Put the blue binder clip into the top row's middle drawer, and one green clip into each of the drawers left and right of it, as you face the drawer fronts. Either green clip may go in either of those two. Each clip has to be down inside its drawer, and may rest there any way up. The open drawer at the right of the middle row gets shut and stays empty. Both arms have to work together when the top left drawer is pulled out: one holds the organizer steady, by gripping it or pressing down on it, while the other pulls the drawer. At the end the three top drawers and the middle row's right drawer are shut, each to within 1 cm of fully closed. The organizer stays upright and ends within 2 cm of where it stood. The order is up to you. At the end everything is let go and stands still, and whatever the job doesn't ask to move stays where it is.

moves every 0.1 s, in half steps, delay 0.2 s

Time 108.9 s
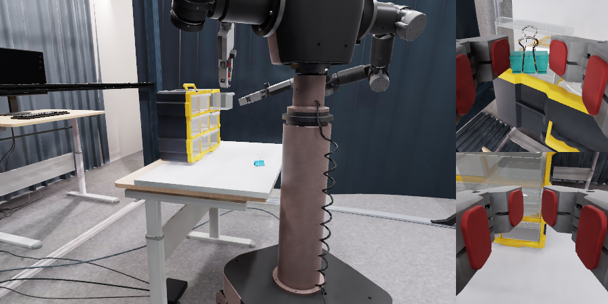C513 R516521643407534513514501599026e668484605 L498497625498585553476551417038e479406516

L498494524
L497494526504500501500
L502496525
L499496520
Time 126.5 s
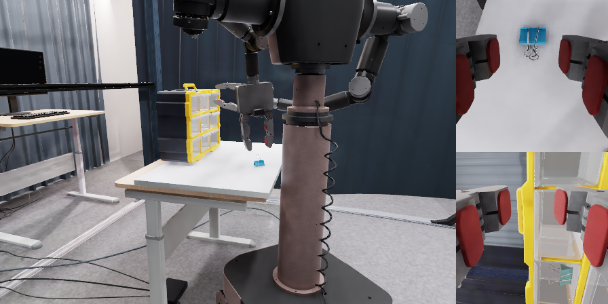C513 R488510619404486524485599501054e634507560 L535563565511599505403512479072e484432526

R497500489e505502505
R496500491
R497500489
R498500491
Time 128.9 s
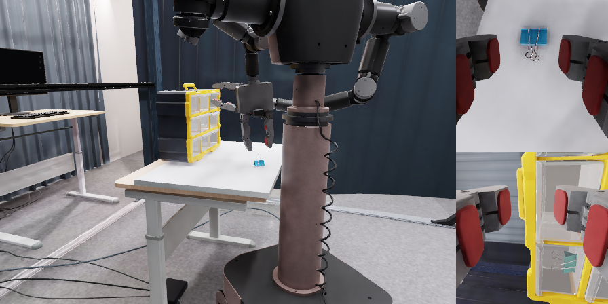C513 R485509611404485523485599500054e634507560 L535563565511599505403512479072e481437526

R479498511 L499524498498498499489
R476494512 L497528495
R474496512 L499526496500498500500
R479496509 L499522498
R489496503 L499522498
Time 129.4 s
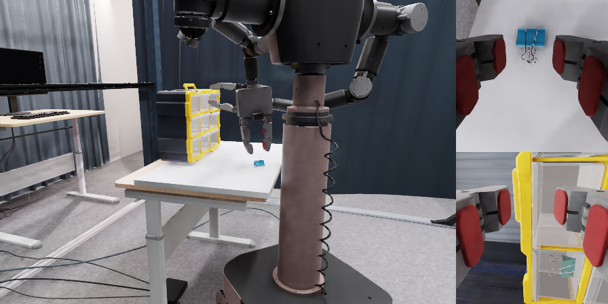C513 R480510613403487522487599500054e631506562 L534568565511599505403512477059e481440527

R495496503 L502526501
R495498503e500498515 L504528501
R496498501e500498515 L502528499e501530498
R496496499 L502524499e498530499
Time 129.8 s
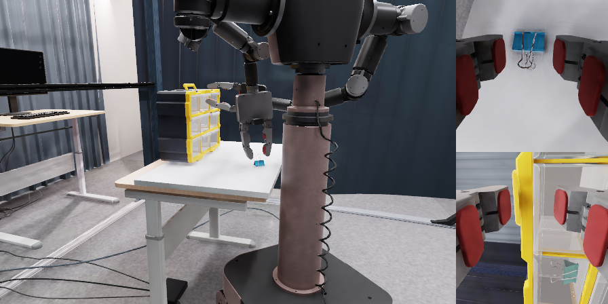C513 R478509614403486522486599500053e629505564 L534573565511599505403512476059e482444527

R496496501 L505516497
L500508500
R500492500 L500506500
R500484500 L502508501
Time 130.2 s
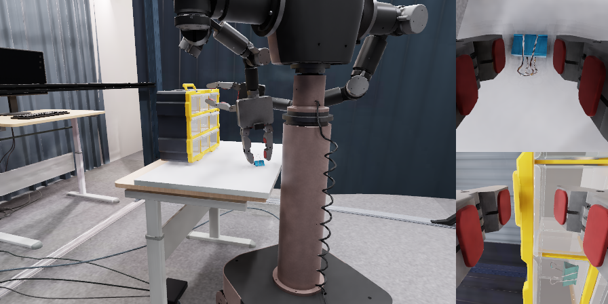C513 R478509614403487522487599501054e629504565 L535577565511599505404512477060e483448527

R500484500 L502508501
R500486500 L500508500
R500488500 L500508500
R500488500 L502506499e494516498
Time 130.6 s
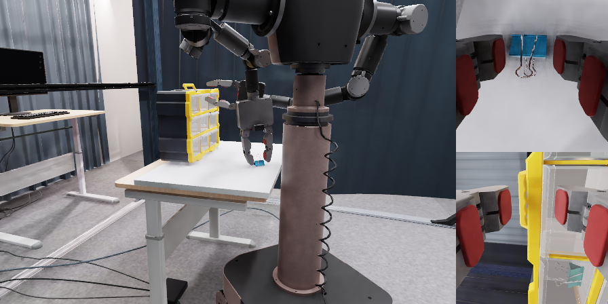C513 R478506615403487522487599501054e630505565 L535578565511599505403512477060e483449526

R500492500 L502504499500500500494e492516498
L502502499501500498494
R509498496 L496502499
R520498493 L492504498499500502500
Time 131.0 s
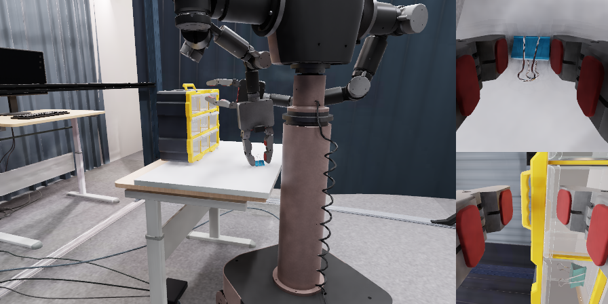C513 R478505615403487522487599501054e631505564 L535579566511599505403512477053e483451526

R527498492e531512500 L488504497499500504500
R527500492e533512500 L485502496499500504500
R527500492 L483502495498500506500
R527500492 L483502495
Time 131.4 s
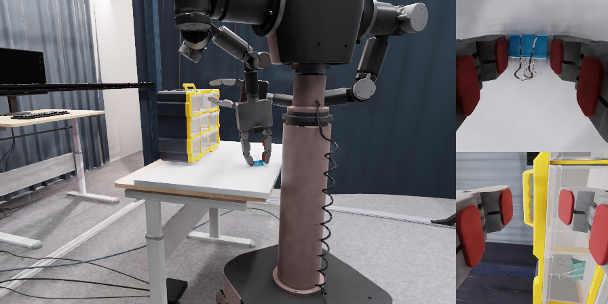C513 R483505613403487522487599501054e636507563 L533580565510599505403510477053e482451526

R527500492 L485502494499500504500
R527500492 L481502495498500506500e499510498
R527500492 L481502495498500506500e496512499
R522500493 L489502495
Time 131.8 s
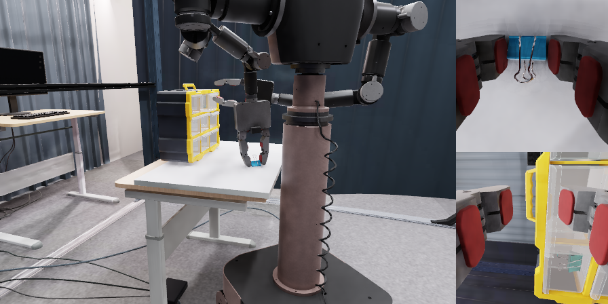C513 R489505612403487522487599501054e642510561 L529580564505600504403506477053e482451526

R522500493 L486500496499500504500
R525500492 L483502495
R527500492 L483502495499500504500
R527500492 L481502495497500505500
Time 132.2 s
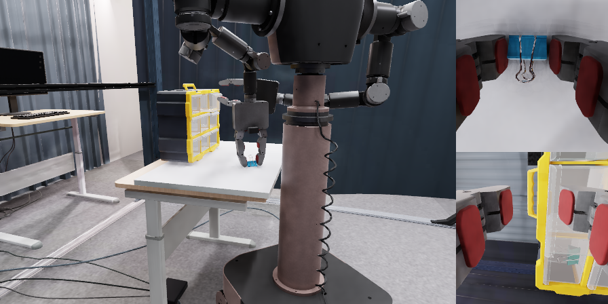C513 R494505610403487522487599501054e647511559 L526581563503600503403504476052e482452526

R525500492 L485502496
R516500496 L492500498
R504502499 L496500499
R500504500 L496500499499500502500
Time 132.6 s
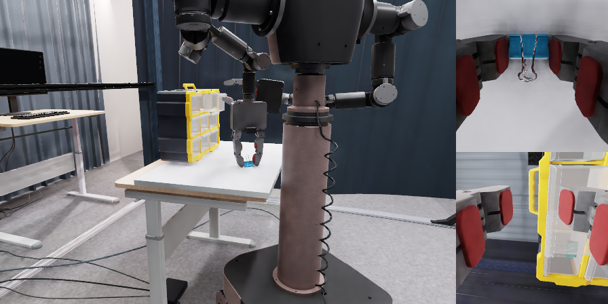C513 R499505609403487522487599501054e652512558 L523581562501600502403501476054e482452526

R500510500
R500516500 Le497512497
R498518501 Le494514498
R498518501
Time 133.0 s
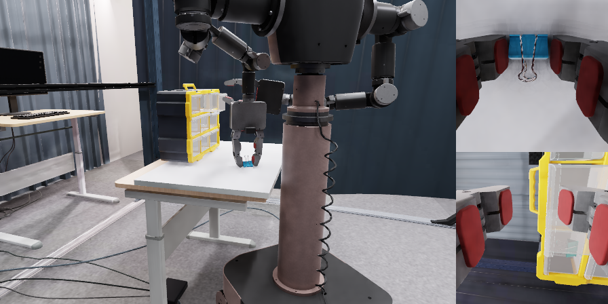C513 R499506608403487522486599501054e652512558 L522581562499600502403500477053e481452526

R500514500
R500512500
R499512502
R500508500
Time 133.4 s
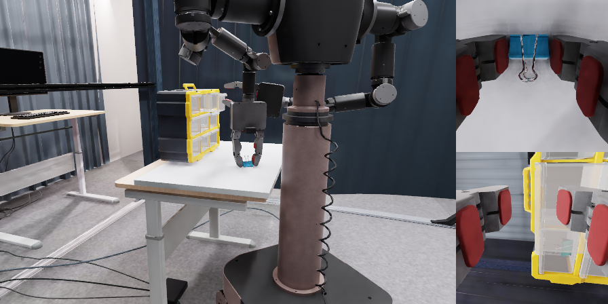C513 R498509608403487522486599500054e651512559 L522581562500600501403500476052e481453526

R504504499
R509502498
R507502498
R507500498
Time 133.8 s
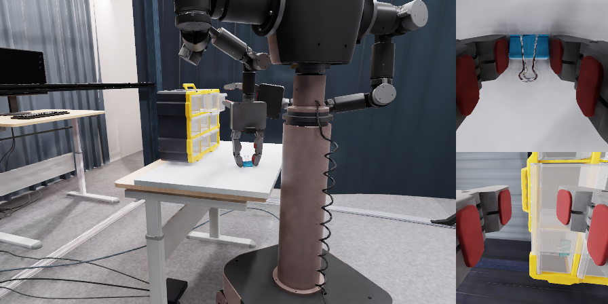C513 R499509609403486522486599500054e651512559 L522581562500600501403500476052e481453526

R506500500
R506502500 Le495514497
R507500498 Le495514497
R504500499
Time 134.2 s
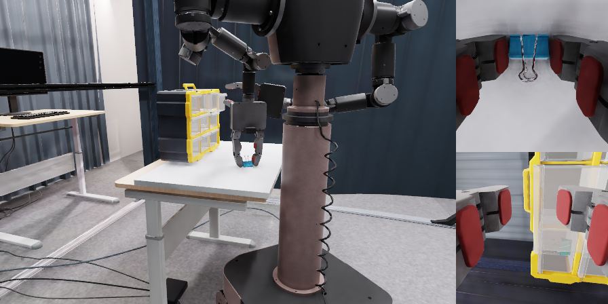C513 R500510608403486522486599501054e653512559 L522581562500600502403500477052e481454526

R504500499
R504502499
R504502499
R504500499
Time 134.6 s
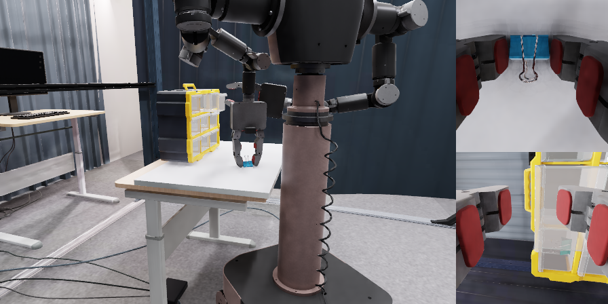C513 R501509608403486522486599501054e654512558 L523581562500600501403500477053e481455525

R504500499
R504502499
R505502497
R505500497
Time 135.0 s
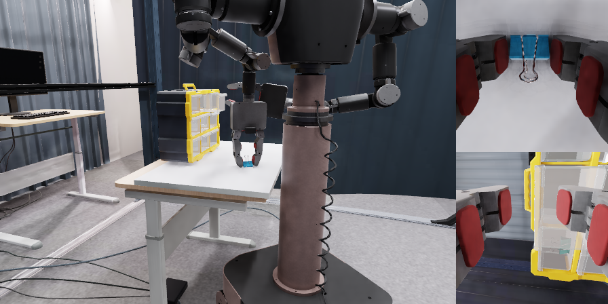C513 R502510608403486522486599501054e655512558 L523581562500600501403500477053e481455525

R504500499
hold
Le497510497
Le497510497
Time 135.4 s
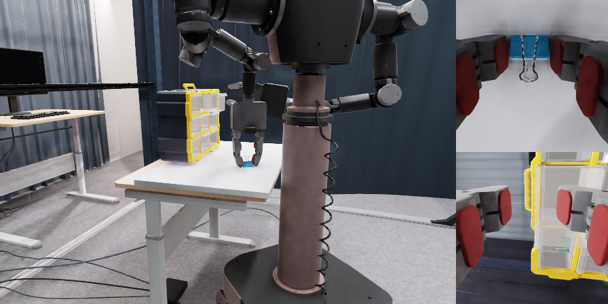C513 R503509608403486522486599501054e656512558 L523581562500600501403500477053e480455525

hold
hold
hold
hold
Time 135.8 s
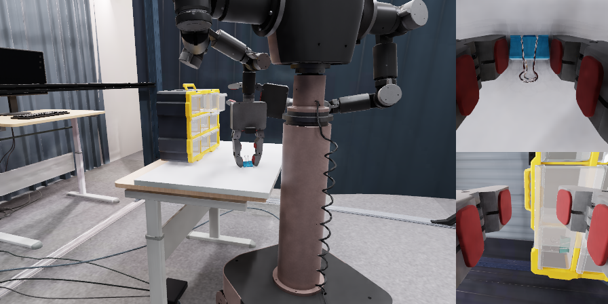C513 R503509608403486522486599501054e656512558 L522581562500600501403500476053e480456525

hold
hold
hold
L500502500500500500487
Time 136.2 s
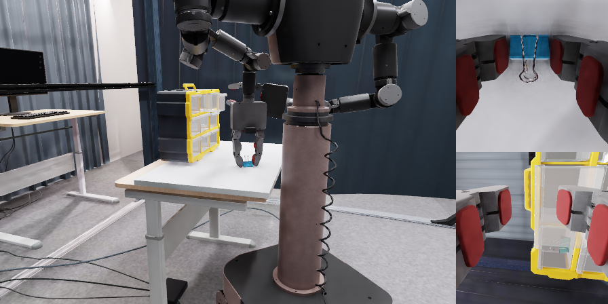C513 R503510608403486522486599501054e656512558 L523581562500600501403500477053e480456525

L500502500502500501487
L499500502502500501506
hold
hold
hold
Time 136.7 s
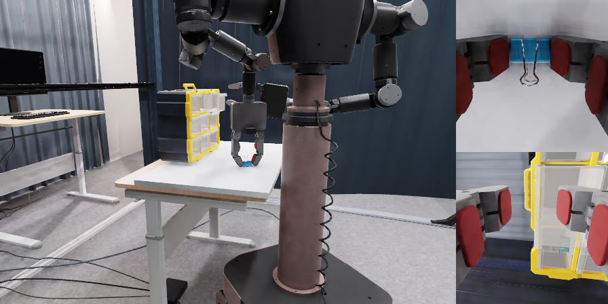C513 R503510608403486522486599501054e656512558 L522581562499600502403500477041e480456525

L500494500
L500488500
L502486501
L500486500
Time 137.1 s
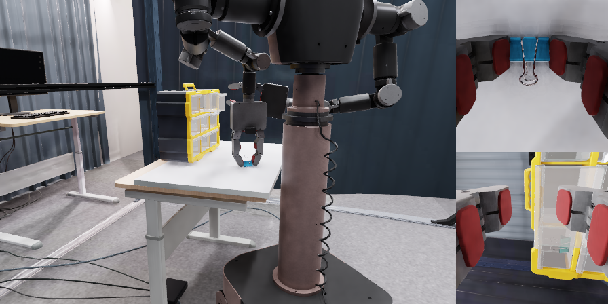C513 R503510608403486522486599501054e656512558 L522580562499600502403500477040e480456525

L500492500
hold
hold
hold
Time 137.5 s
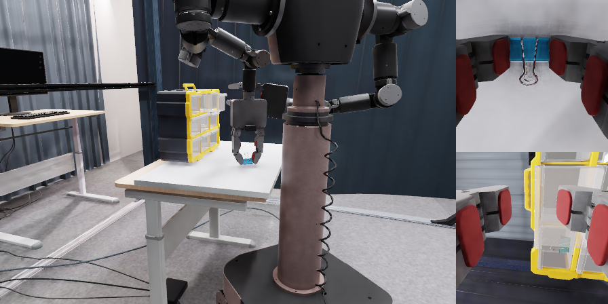C513 R503510608403486522486599501054e656512558 L523578562500600502403500476040e479454525

L498488501
L498476501500496500500
L498474501
L497474503501496498500
L497472503
L496472501500496500500
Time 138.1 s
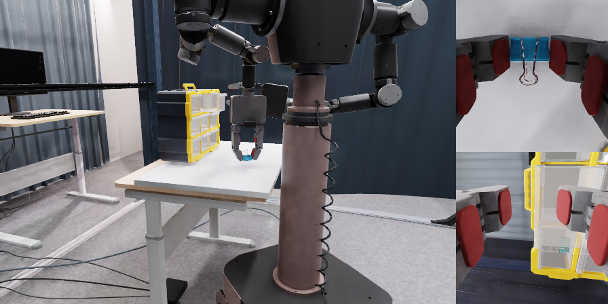C513 R503510608403486522486599501054e656512558 L522573562500600502403501474040e477452526

L498472501500494500500
L498476501
L493478502502492499500
L491476504503486497500
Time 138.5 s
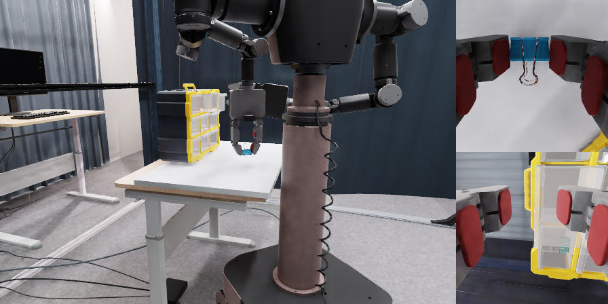C513 R503510608403486522486599501054e656512558 L521567562500600502404501471039e474448526

L487476503503486497500
L487476503503486497500
L489476503502486499500
L489476503502484499500
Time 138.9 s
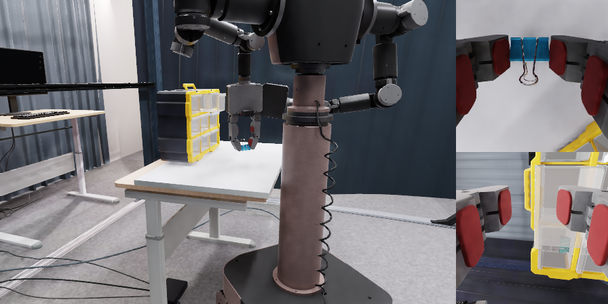C513 R503510608403486522486599501054e656512558 L519562562502600504408504460039e470445525

L489476503501484496500
L487476503501484496500
L487476503503484497500
L489480503502488499500
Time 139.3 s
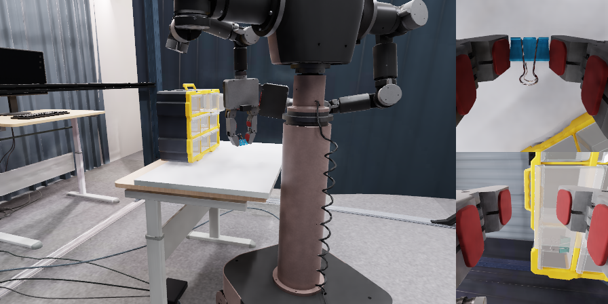C513 R503510608403486522486599501054e656512558 L516557563503600505414506449039e465442524

L489480503502488499500
L489478503502486499500
L487476503502484499500
L487474503503484497500
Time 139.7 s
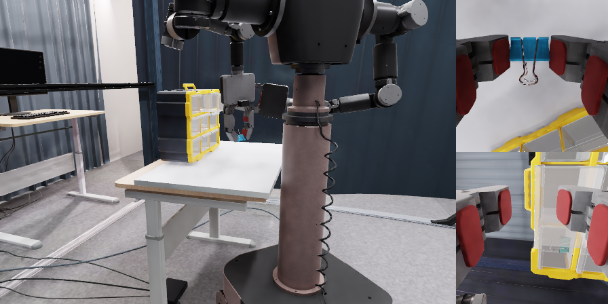C513 R503510608403486522486599501054e656512558 L514552563504600508420508441039e461440523

L489480503503488497500
L491482504502488499500
L489478503501486498500e487478493
L487474503501486496500
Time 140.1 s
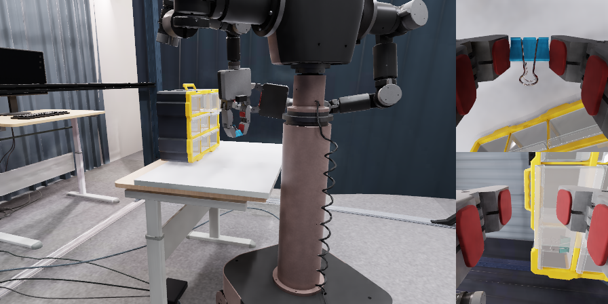C513 R503510608403486522486599501054e656512558 L511548564505599510427510432039e457437521

L484474504503486497500
L486476505502486499500
L493486502502492501500
L495484503502494499500
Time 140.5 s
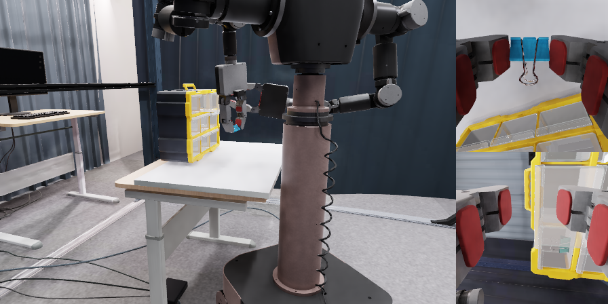C513 R503510608403486522486599501054e656512558 L508542565506599512435513425039e454433520

L491478504501490498500
L486476505501490498500
L489476503502490499500
L489476503502490499500
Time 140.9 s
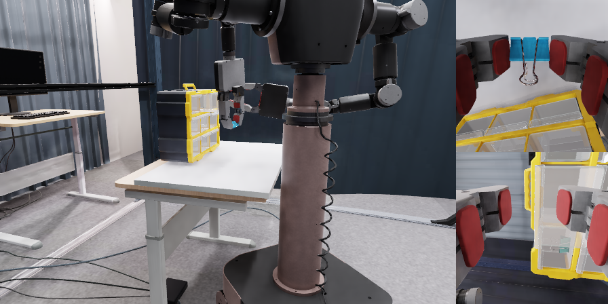C513 R503510608403486522486599501054e656512558 L506538565506599513440514421039e452431518

L488474505502490499500
L488474505502488499500
L493486502501494498500
L493486502501496498500
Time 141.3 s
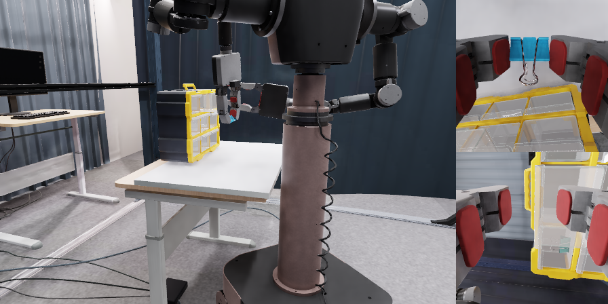C513 R503510608403486522486599501054e656512558 L504533566506599515448516416039e450428516

L491478504501494498500
L490474506500494500500
L490474506502494501500
L488474507502494499500
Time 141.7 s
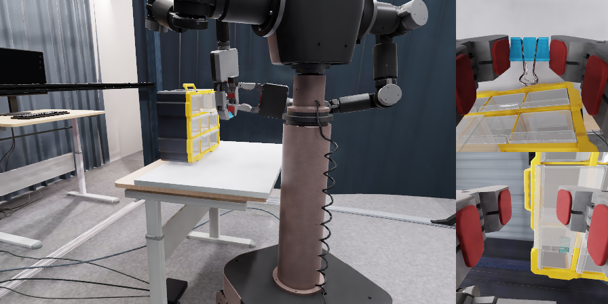C513 R503510608403486522486599501054e656512558 L502529566506599515451516414039e448426515

L488474507501494498500
L491476504501494498500e496478491
L491480504502494499500e496480491
L488478505
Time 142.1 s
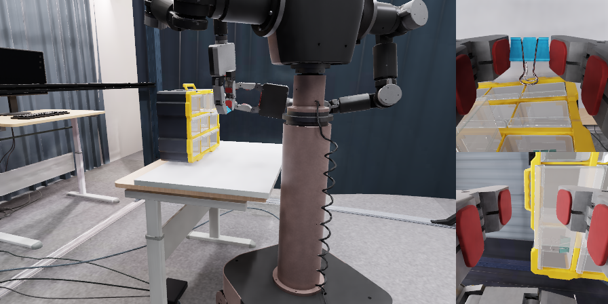C513 R503510608403486522486599501054e656512558 L499523567506599516455517412039e448423514

L490476506500496500500
L490474506
L490474506500496500500
L490474506
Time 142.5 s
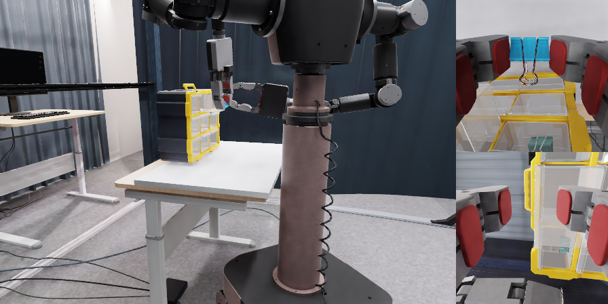C513 R503510608403486522486599501054e656512558 L497518568506598517458518411039e447420512

L490476506502496499500
L490476508
L490478506
L493478504500496500500
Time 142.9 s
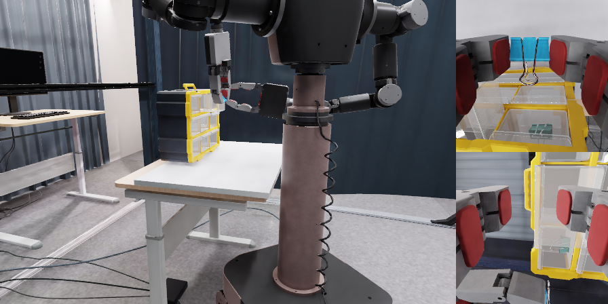C513 R503510608403486522486599501054e656512558 L495513569506598518460518410039e447417511

L490476506
L490474508501496498500
L490474506
L490474506502498501500
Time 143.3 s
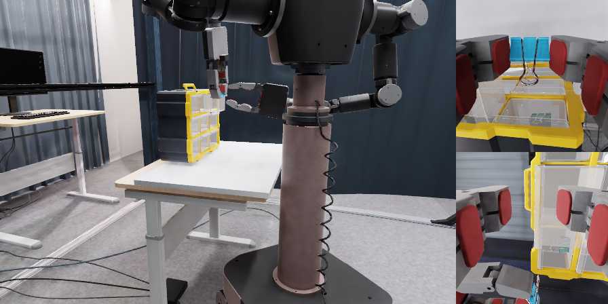C513 R503510608403486522486599501054e656512558 L493508571506598518463519409039e447415510

L490474508502496501500
L490476506
L493480504501498498500
L492480508501496498500
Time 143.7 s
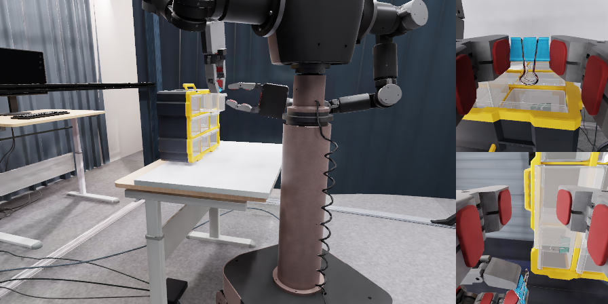C513 R503510608403486522486599501054e656512558 L490503572505598519465519408039e448413509

L493478513
L492476514502496501500
L492478514
L492478514502498499500
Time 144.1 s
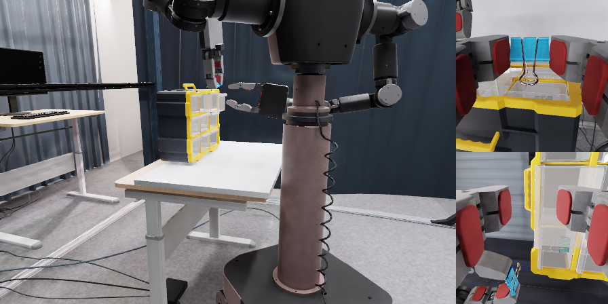C513 R503510608403486522486599501054e656512558 L488498574506598519467520408039e449411509

L496488509
L496492514
L497488520502498499500e512490501
L496488524e511490499
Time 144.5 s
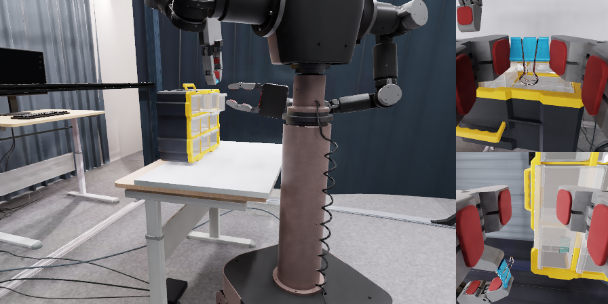C513 R503510608403486522486599501054e656512558 L487495577506598520468521408039e450410509

L493488525504498501500
L497490520
L499494520502500499500
L502498525
